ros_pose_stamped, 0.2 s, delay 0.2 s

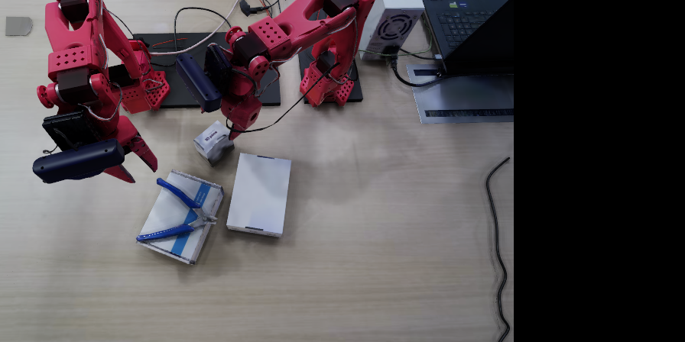R 196 -139 104, 29 6 -96, 57 -81 12, 30. L 118 -12 91, 16 -23 -96, 70 72 -6, 59. Camera 347 28 511, -34 2 -94, 3 100 1
right_pose: {position: {x: 0.1955, y: -0.1388, z: 0.1044}, orientation: {x: 0.940, y: 0.307, z: 0.146, w: 0.018}}
right_gripper: {position: 0.0302}
left_pose: {position: {x: 0.1176, y: -0.0119, z: 0.0906}, orientation: {x: 0.368, y: 0.919, z: -0.079, w: 0.120}}
left_gripper: {position: 0.0592}

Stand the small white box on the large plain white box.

right_gripper: {position: 0.0304}
left_pose: {position: {x: 0.1241, y: -0.0251, z: 0.0573}, orientation: {x: 0.370, y: 0.918, z: -0.080, w: 0.120}}
left_gripper: {position: 0.0590}
